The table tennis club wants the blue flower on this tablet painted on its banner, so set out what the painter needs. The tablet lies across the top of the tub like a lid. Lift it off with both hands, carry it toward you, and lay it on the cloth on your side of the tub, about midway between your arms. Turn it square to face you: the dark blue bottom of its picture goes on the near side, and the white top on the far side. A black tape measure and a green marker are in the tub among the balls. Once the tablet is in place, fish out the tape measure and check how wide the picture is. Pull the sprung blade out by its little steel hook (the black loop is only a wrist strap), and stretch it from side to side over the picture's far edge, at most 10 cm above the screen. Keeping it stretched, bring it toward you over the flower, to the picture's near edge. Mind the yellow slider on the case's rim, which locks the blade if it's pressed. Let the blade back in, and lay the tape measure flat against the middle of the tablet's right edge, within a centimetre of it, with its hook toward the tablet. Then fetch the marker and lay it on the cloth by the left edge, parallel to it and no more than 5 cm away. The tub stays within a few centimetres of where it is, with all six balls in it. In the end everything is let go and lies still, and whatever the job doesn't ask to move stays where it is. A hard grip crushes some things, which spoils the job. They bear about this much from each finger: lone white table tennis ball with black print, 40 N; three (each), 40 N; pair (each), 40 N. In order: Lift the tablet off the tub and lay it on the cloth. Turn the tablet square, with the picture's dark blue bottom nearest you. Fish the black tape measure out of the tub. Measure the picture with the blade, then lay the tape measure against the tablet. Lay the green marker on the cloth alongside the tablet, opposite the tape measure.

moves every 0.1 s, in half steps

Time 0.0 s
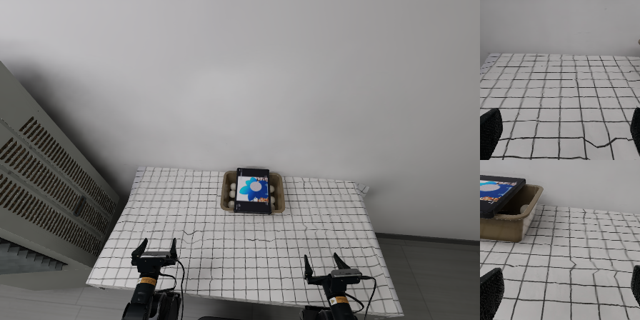C550 R577697303496528596600493506100 L429694314497524597600502503100

R491494511481498507470 L521496512483508493475
R480490522461496517470 L540494523469516486475
R462478557436496529483 L574482557450522478487
R449470588422496536500 L601474583440526470500
R439478617421500538500 L616478606441522468500
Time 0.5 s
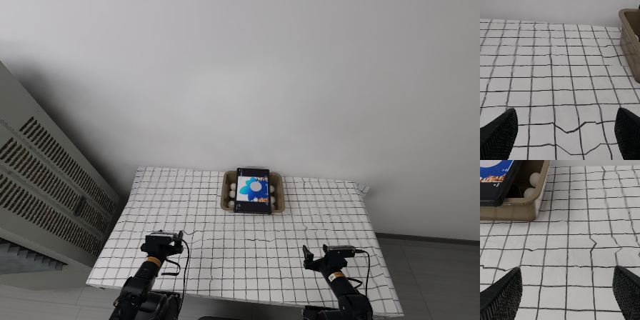C550 R571694312488561579599510507070 L440693323511552585599490492075

R434488631426500536500 L621484615448518470500
R432500634436500533500 L619496615456514473500
R432506636444500532500 L621502617460510475500
R430508634452500532500 L621504615468508474500
R430506634458500531500 L621506615470506474500
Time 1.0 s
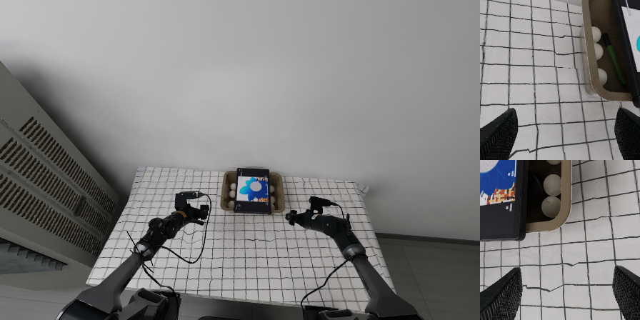C550 R558695341472584546594533497070 L463693349528572564595470492075

R430502634466498533500 L621504613476506474500
R430500632470496532500 L623504615480506473500
R430498630476494534500 L623504613486506471500
R432498630480494534500 L623502613488506469500
R433498627487494535500 L623502613491506467500
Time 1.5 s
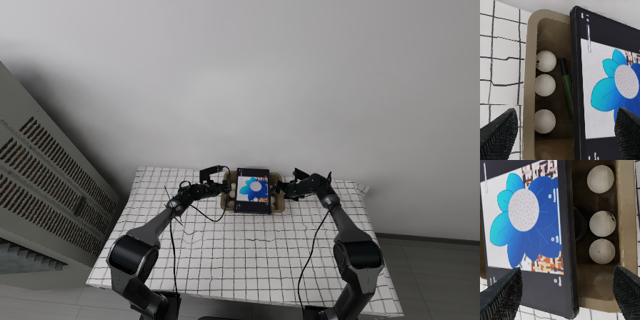C550 R544697370452582530585552491070 L486695374543572555587451495075

R433500623491492537500 L625500611493506466500
R456498580494494527500 L588500570496506476500
R479496536497496514500 L550498528497506488500
R496494506 L524496502498504496500
R502490502 L516494497
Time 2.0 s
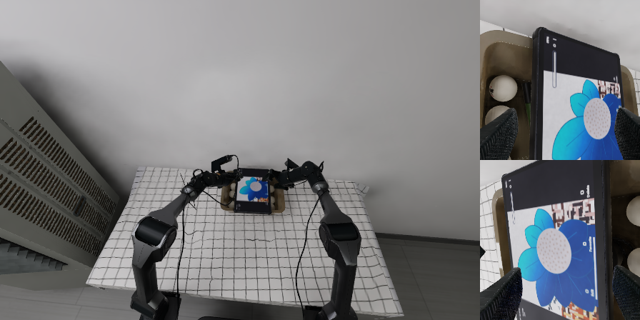C550 R537699383441577526578562491070 L498696386552568552581441496075

R502490502 L514494497
R502490502 L514498495
R502494502 L512498495
L506500498
hold
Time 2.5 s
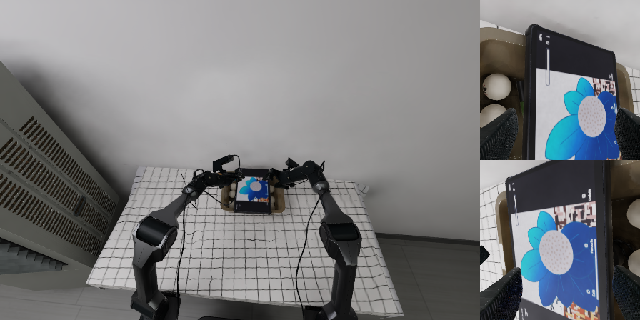C550 R537698384441576526577563491070 L500695386553568552581441495075

hold
hold
R498518498498498498500 L504516496500502498500
R494534494494496496500 L509530489498504496500
R492554495494496496500 L511552487498504496500
R487568493494496496500 L511566489
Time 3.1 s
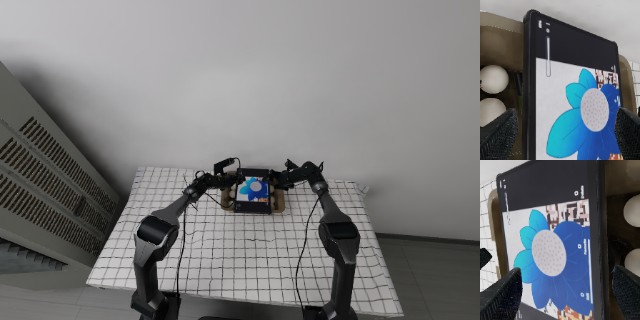C550 R537702383441577524578562490070 L501700384555567549579439494075

R487568493 L510562495
R486562497 L508554501
R486546499 L506538504
R486534501 L504528504
R484522501 L504518502
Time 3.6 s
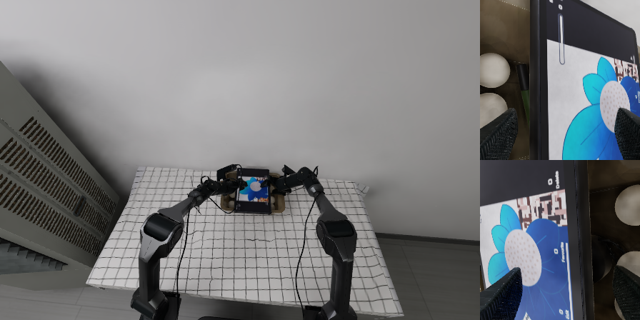C550 R536711382441578522578562490070 L504709383556567549579439493075

R482514501 L506510502
R470508498 L516506497500500500500
R462504495500500502500 L525502492
R453500494500500504500 L533498489500502498500
R449498492500498506500 L537494487500504498500
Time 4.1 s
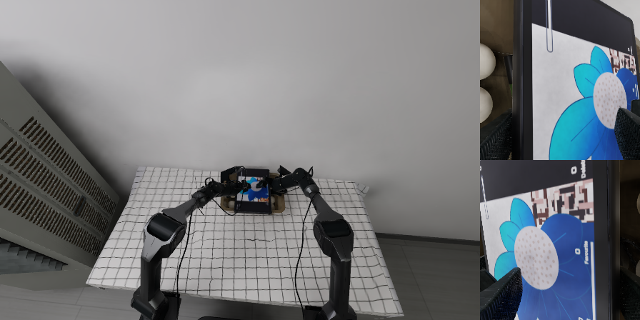C550 R531712382440577522578562492070 L508710382557567547579439493075

R447498492498498506500 L537492485500506496500
R439494489499496508500 L548488478500508496500
R443492490499498508500 L545488479500508496500
R451488492501498508500 L541484481500508496500
R453486494500498506500 L537482479500508496500
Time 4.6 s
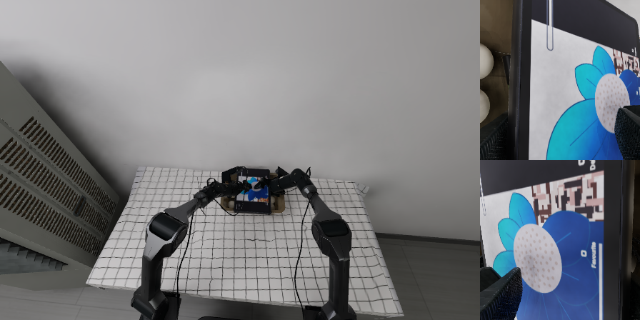C550 R529713381440577520578563491070 L509711382556568548579439494075

R455484493500498506500 L537482479502508496500
R455484493500498506500 L537482479502510494500
R455482493502498506500 L537482479502510494500
R459484493502498506500 L535484479500508496500
R459484493502498506500 L534484477500508496500
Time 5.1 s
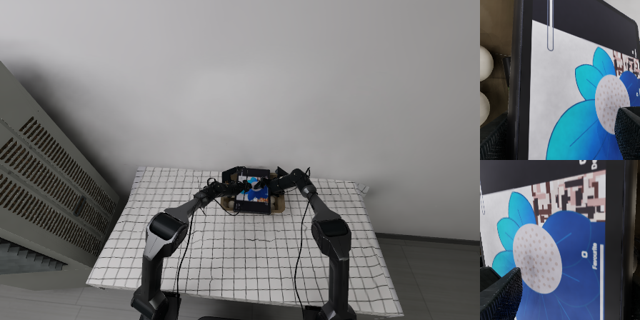C550 R528713381440577520577563491070 L509711382556568548579440494075

R459484493502498506500 L534484477500508494500
R462478495504498506500 L535478479502508494500
R462474497505498508500 L535474481502508494500
R460462497507498508500 L535460483504508494500
R460448499507498508500 L535446485503506492500
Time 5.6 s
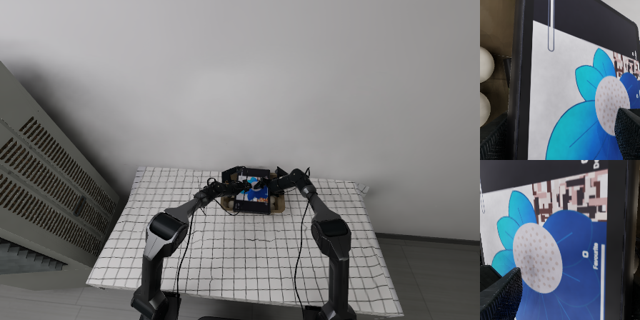C550 R528713381440577520577563491070 L509711383555568549579440494075

R460434499507498510500 L535432485505506492500
R458420497509498509500 L535420487507506491500
R459410493509496509500 L535408485507506491500
R459402491507494510500 L535402481505508492500
R461418487507494508500 L536422477503508492500
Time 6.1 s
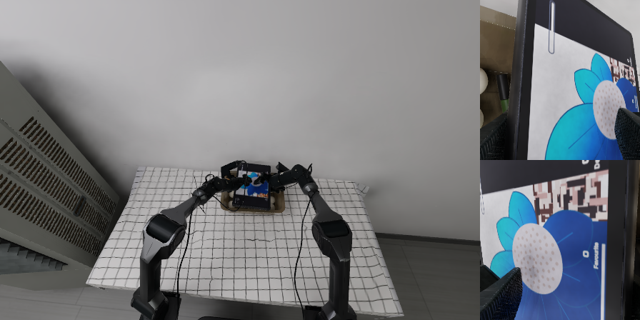C550 R528705383439576522576564489071 L509702385555565552579439494075

R461438485506494506500 L536444473501510492500
R459454485506492506500 L536460473502510494500
R459462487504492506500 L534466475502510494500
R459462487507492508500 L534466477502508494500
R459462487507492508500 L534466477502508494500
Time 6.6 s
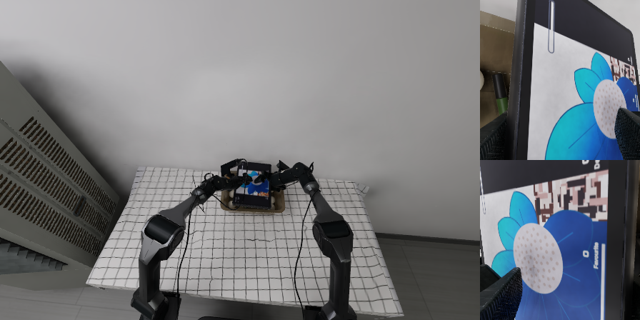C550 R528703383439576522576564489071 L509700385555566551579438494075

R459464487507492508500 L534466477502508494500
R457466487507494508500 L535466479504508494500
R458466473505494508500 L531468466502510494500
R459468459505494508500 L530470452500512496500
R459468437505494508500 L527472432498514496500
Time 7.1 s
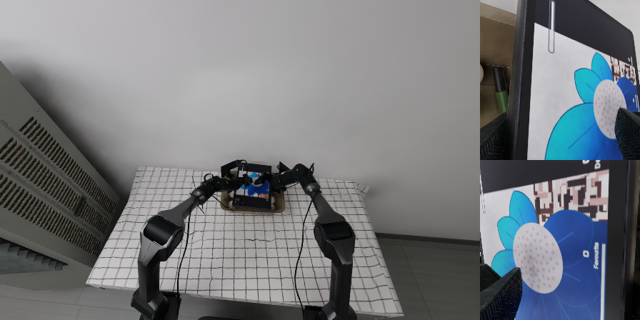C550 R528703379439576521576564488071 L509700382556567549579439494075

R460468425507494508500 L522472420496514498500
R463468407507496508500 L519474400496518498500
R464468392505496508500 L515474387494518498500
R467468384505496508500 L513476377492520499500
R469470382505498508500 L511476377492520499500
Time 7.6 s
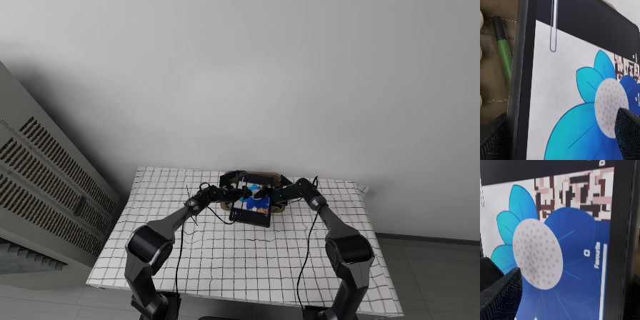C550 R527702359439576520575564486071 L508699363558571541580440491075

R471472382503498508500 L509478375492522499500
R473474382503498508500 L507478375492522499500
R475476384501500508500 L507480377492522499500
R477476383500500506500 L507482377492522497500
R477478385498502506500 L505484377490524497500
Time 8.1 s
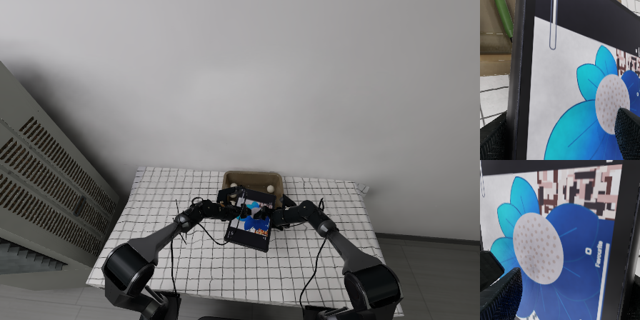C550 R525700334438576518574565483071 L506698340560574528579441486075

R477478387496504506500 L503484377488526497500
R477480387494508504500 L503486379488530497500
R478482389492510505500 L505486377488532499500
R479512409492512503500 L506518391486536499500
R483542431494512500500 L507548405486536499500
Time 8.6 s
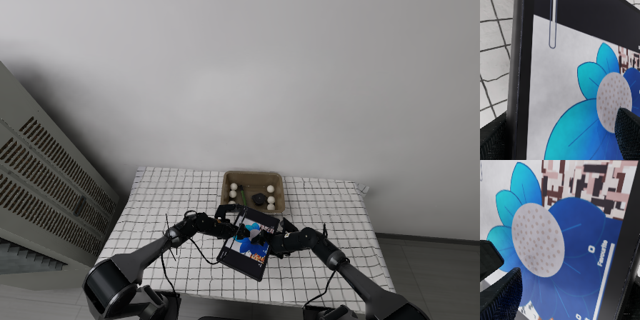C550 R522702309438578513573562473071 L504700320562578511578441477075

R485568461498512498500 L508576425486534499500
R487578483500514500500 L510590441486532497500
R486572503502514500500 L511584457488528497500
R485564517504512500500 L512572469490524495500
R482556527502514500500 L513562481488526495500
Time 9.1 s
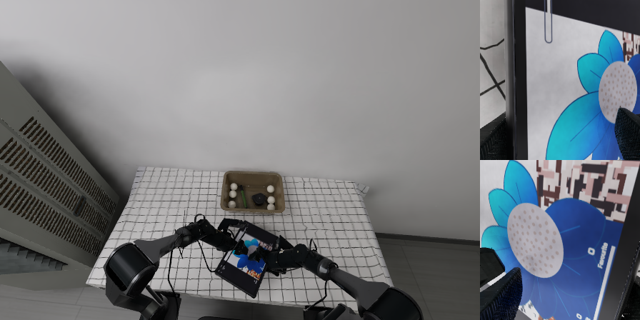C550 R520720301442581510573557463071 L503720312559580494575442467075

R480552534500516498500 L513556487486532497500
R482528531502512500500 L515530485488526495500
R488504525506506502500 L518502479489518491500
R490488521508500503500 L518484473491514491500
R489484517508498503500 L518480471491512489500
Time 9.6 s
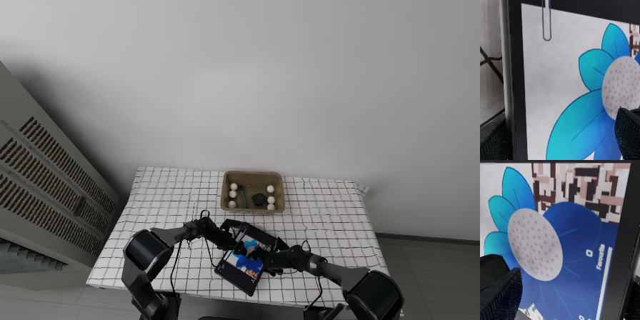C550 R520727304445582513571555456071 L503728314556582487574444463075

R489484515506498504500 L520480470489510489500
R489484515506498504500 L518480471489510491500
R489484515506498504500 L520480470489510491500
R489484515506498504500 L520480470491510491500
R487484515506498504500 L518480471489510491500
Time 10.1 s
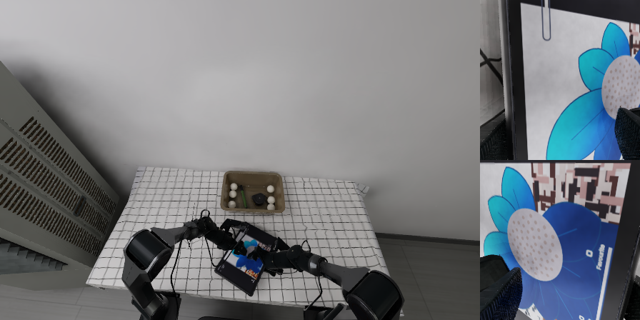C550 R520727304445582513571555456071 L503728314556582487573444462075

R487484515506498504500 L518480471489508491500
R487490513506498504500 L518482471489508491500
R487496513506496504500 L518482469489508491500
R491498511506496504500 L514488471489508493500
R494498506504496502500 L510494471489508493500
R504496498502496500500 L501496482494506496500
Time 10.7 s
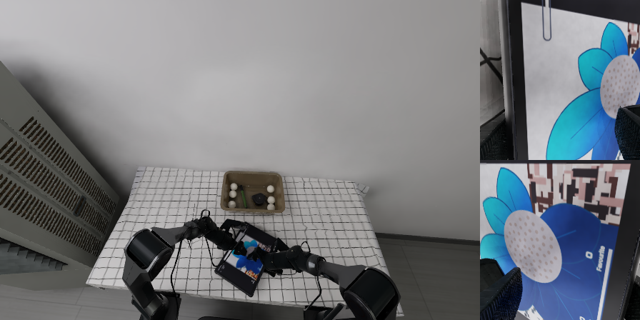C550 R520729303445583513572554456071 L502728314556582486573444462075

R511498489500494496500 L491498491496504498500
R521500482498494496500 L484496501498502498500
R528504476498494496500 L475498512500500500500
R534502471 L467496519
R536498473 L463492521
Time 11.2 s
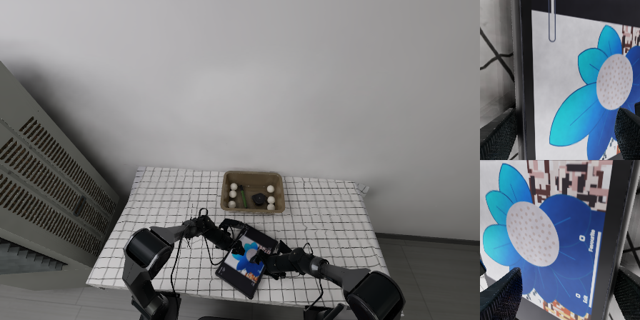C550 R523729300446584511573552456070 L500728315555582485573444462075

R529470480 L469466514
R525446484 L475442512
R522448494506482494500 L482440495506510502500
R515452513513468489500 L486448479515520507500
R511470533525450484500 L489474461525538512500
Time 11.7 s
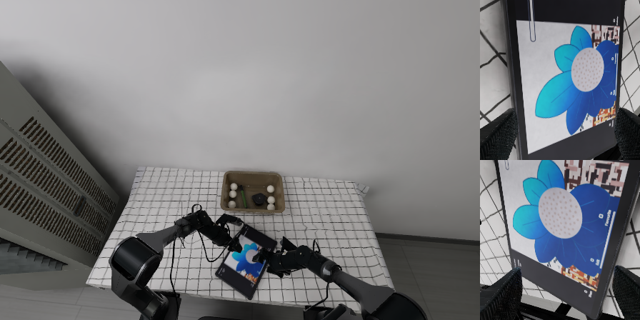C550 R524718301445583510577555467070 L498718314554583485569446452075

R509484545531440482500 L494494446535552513500
R512498549533436481500 L492510444539560515500
R512508547531434482500 L490518449543564515500
R512512547529438482500 L489522457545564513500
R511512545527440482500 L489520463545566511500
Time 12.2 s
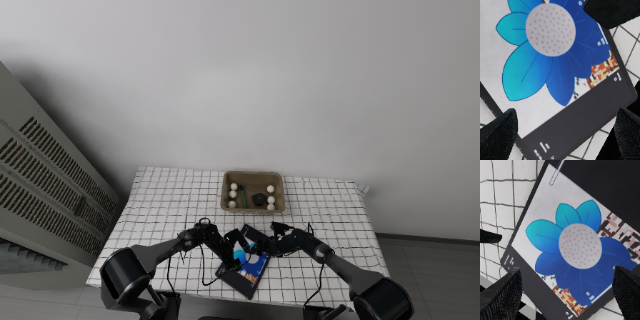C550 R523716312448585506585551513070 L499718301539591485542468415075

R512514547527440484500 L489518465543566507500
R514514547527440484500 L491516465543568507500
R512516547529438484500 L493512464542568503500
R512516549529436484500 L495508464542568501500
R512516551531432482500 L497504462540568499500
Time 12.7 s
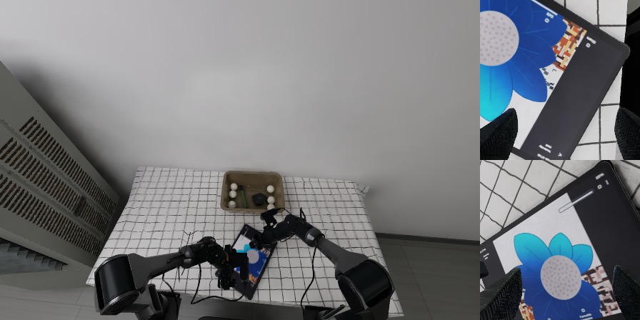C550 R521717322452588503574538556070 L499720291531595493494495400075

R512516553533428481500 L499500460538566497500
R514514553533426479500 L499494460534558493500
R514514551533426479500 L497490460527552492500
R519512533521448484500 L496494478517532493500
R519512517511472489500 L496498494512514495500
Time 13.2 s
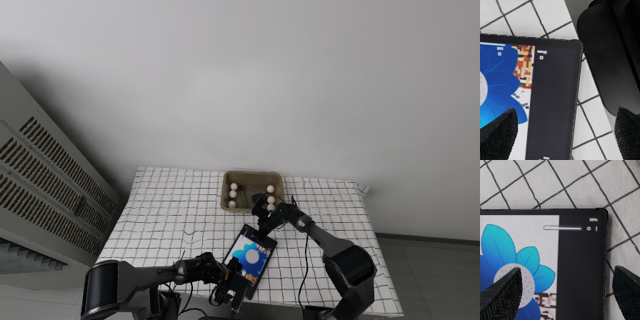C550 R520717332458591502544518588070 L500718282533594497458512410075

R520512502503488492500 L494502506506502498500
R518512501500496494500 L495504508
R518510501500498494500 L495506508
R518510501500498494500 L495504508
R516508501 L497504508
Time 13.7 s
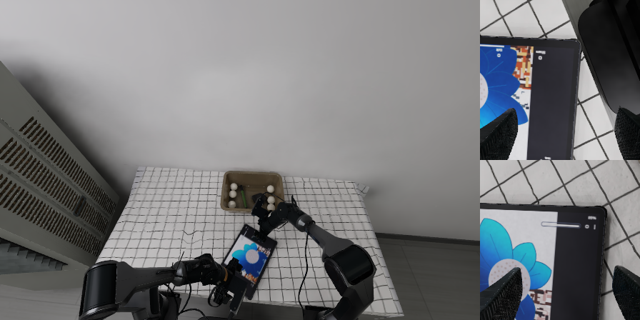C550 R522718332460592502542517589070 L500718282534594498456514411075

R512508501 L497502508
R506506500 L498502506
R502504498
hold
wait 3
R504518504500500502494 L502516506505504508490
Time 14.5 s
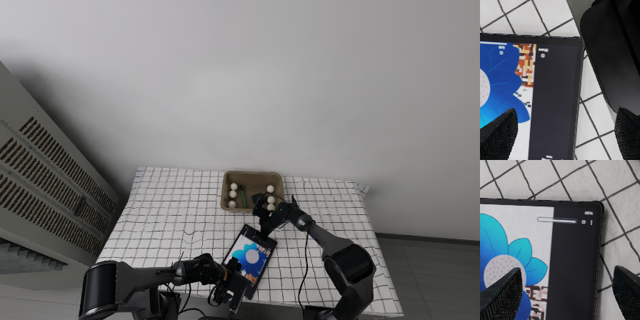C550 R523719332461592501541516590069 L499718283534594499457515411073

R509536507502500506494 L505532514509506513490
R511558511504502506500 L507554517511508517495
R505570516507504508500 L511566515511508515500
R499564514506504506500 L513562509507506508500
R497554510504504504500 L512556505502504504500
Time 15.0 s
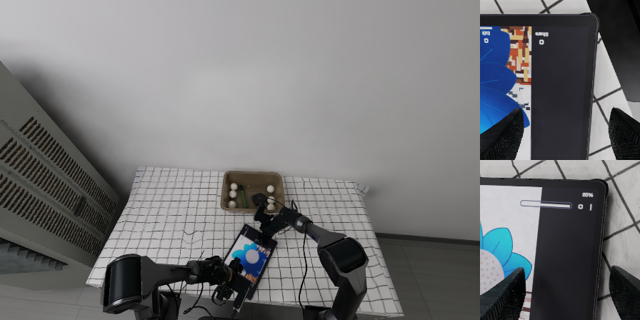C550 R525731332459591501539517590065 L500729287525597504454516413066

R494534506504504504500 L508540501
R494522504 L504530500
R492510497 L506516506
R489506491 L509510511
R488508477498502500500 L517502519502502498500
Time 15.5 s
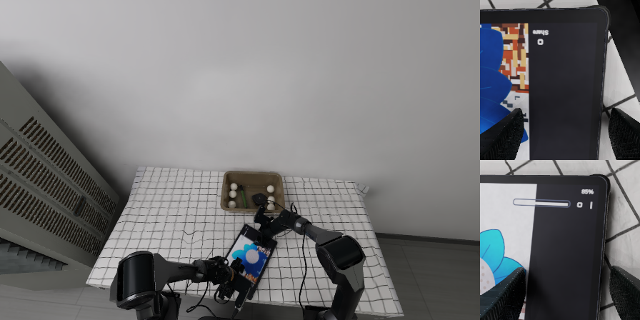C550 R524734332457590503540516590065 L501733288524597504452516414066

R483510465494498498500 L528494524504500494500
R480514449488494499500 L536486527505500488500
R481516439484492499500 L545478533507498483500
R480518425478488500500 L555470542510498479500
R477520409474484500500 L568462549514498473500
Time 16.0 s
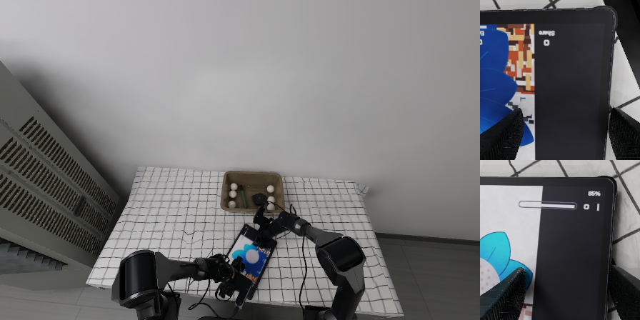C550 R523734331458590504541516590065 L501733289524597503452515414066

R476518416474486500500 L566464549516498475500
R476518418476486500500 L564464547516496475500
R476518418476486500500 L564464547514496475500
R478518417476484500500 L564464547514496475500
R478518417476484502500 L564464547516496475500
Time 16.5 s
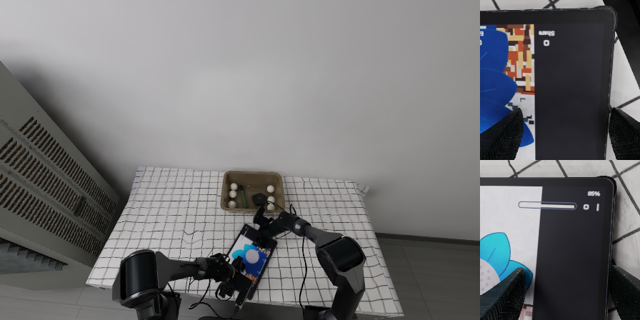C550 R523734331458591504542516590065 L501733289524597503452514414066

R478518417476484502500 L564464547516496473500
R476518418476484500500 L564464547516496473500
R478518417476484500500 L564464547516496473500
R476512420476484502500 L566458549516496473500
R474506422478484502500 L568452549516496471500
R472492426478486502500 L570438549518496471500
R470476428480486502500 L570424551518498471500
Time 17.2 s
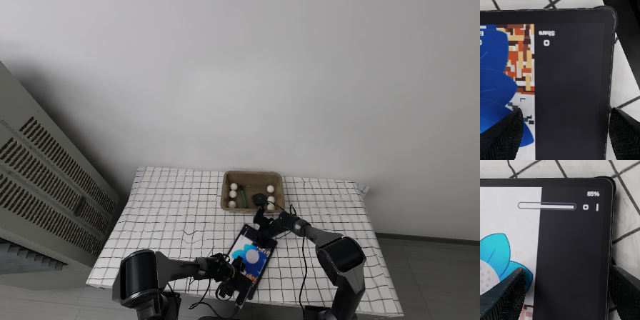C550 R523733331458591504543516589065 L502733289524597502452514414066

R478476427478498502500 L562422555522510474500
R484478423476510504500 L553428562528524478500
R490486421474522504500 L541438571537536483500
R494490422472532504500 L536444578541544487500
R492492424472536506500 L537446585543548487500
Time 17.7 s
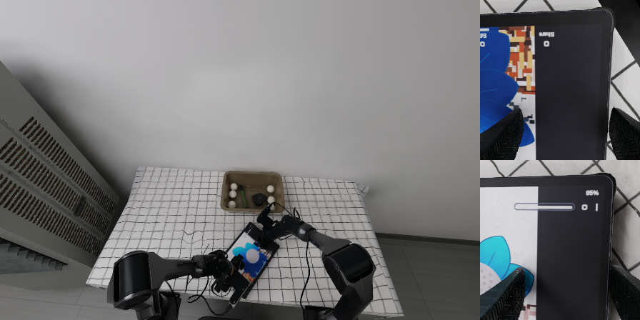C550 R527730329460591511559517579065 L498730292518598505435516426066

R491492429472538506500 L539446589543550485500
R489490431473538508500 L543444595545550483500
R487490431473538510500 L545444597547550482500
R483490433475538512500 L550442599547552480500
R481488437477538512500 L553442596547552480500
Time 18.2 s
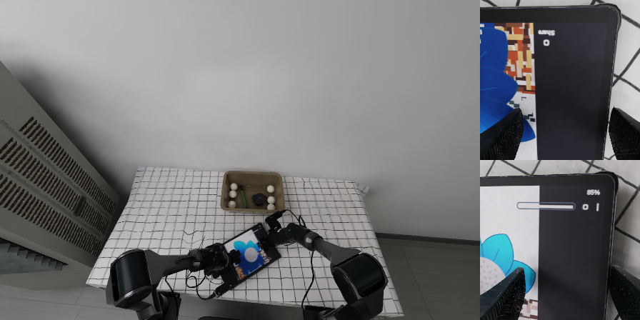C550 R532729326463591518582523553065 L491730302512598513412516455066

R478486444479540514500 L559442594547554478500
R474482448483540515500 L563442591548552476500
R473480456485540517500 L569440589548554474500
R471476462489540519500 L575440587548554474500
R470472468492542521500 L577440584546556472500
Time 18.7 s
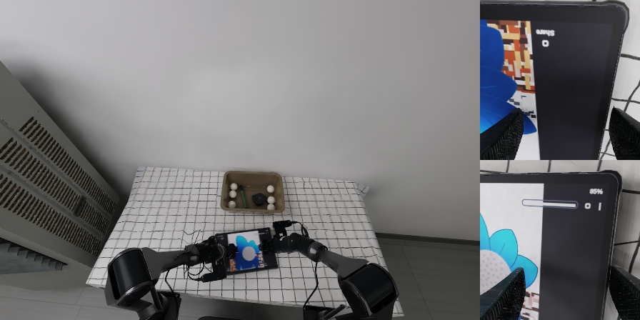C550 R534729320464590524593531521065 L487729313512596525402515490066

R466468476494544523500 L578442582546558472500
R465468485498530520500 L581444564538542471500
R464470497501516516500 L584444546528528470500
R464468505507504512500 L585446532520516468500
R463466511509500511500 L582448526518512469500
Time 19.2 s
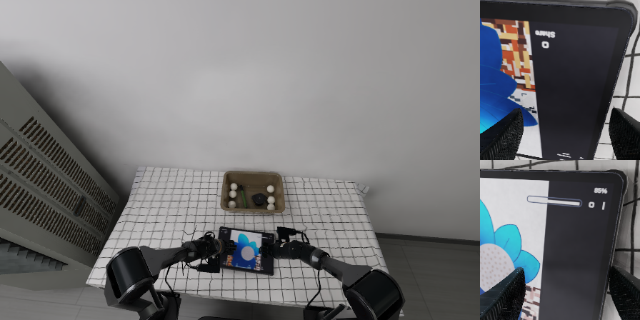C550 R534730315465590524593536503065 L486729319517594530402514510066

R465466513509498509500 L584448526516510469500
R465466513511498509500 L584448524516508467500
R465466513511498509500 L584448524516508467500
R465466513511496509500 L584448524516508467500
R465466515511496509500 L584448524516508467500
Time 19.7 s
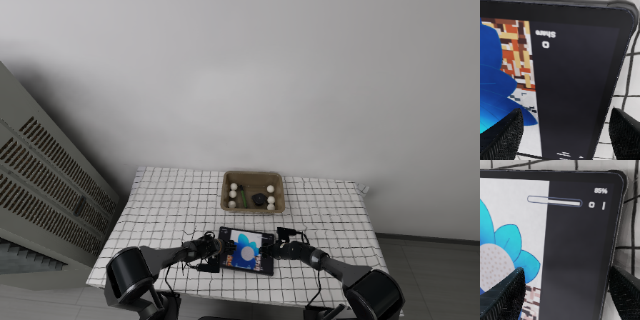C550 R533730315465590524593536502065 L486729319517594530402514510066

R465466515511496509500 L584448524516508467500
R465466515511494509500 L584448520516508467500
R465466513509492509500 L586448518516506467500
R465466513509490509500 L587448511514502467500
R467468511509488509500 L589448507513500465500
R465468509507486510500 L589448503513500465500
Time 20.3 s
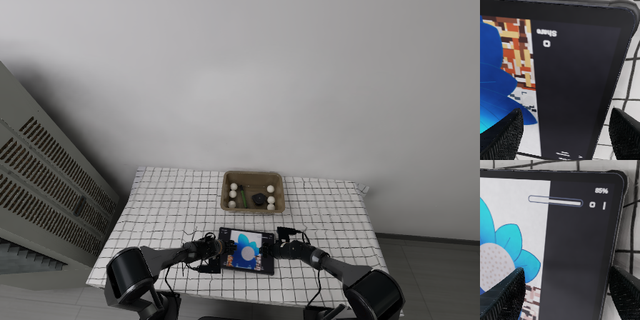C550 R534729316464590524593535506065 L486729318516594531401515506066

R464470507505484510500 L588448499513502465500
R462476505503486510500 L590456501511504465500
R460482503503486512500 L590462503511506465500
R458490501503488512500 L591472505512508467500
R458496499501490512500 L591480505510510467500
